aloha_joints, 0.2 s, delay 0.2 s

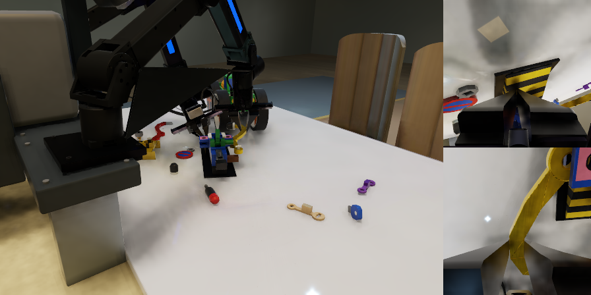R joints 24 151 108 -31 -2 -28, 483 -29 64, 20 17 -96, -77 63 -5, 15. L joints -13 148 79 -4 46 99, 385 28 26, -2 -73 -68, 87 -34 35, 0. Camera -146 -737 383, 56 74 -37, 79 -61 0
[-0.232, 2.588, 1.375, -0.063, 0.809, 1.733, 0.00, 0.420, 2.629, 1.883, -0.544, -0.040, -0.483, 0.17]

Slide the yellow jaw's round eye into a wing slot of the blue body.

[-0.237, 2.594, 1.375, -0.056, 0.781, 1.735, 0.00, 0.421, 2.631, 1.887, -0.556, -0.051, -0.479, 0.00]
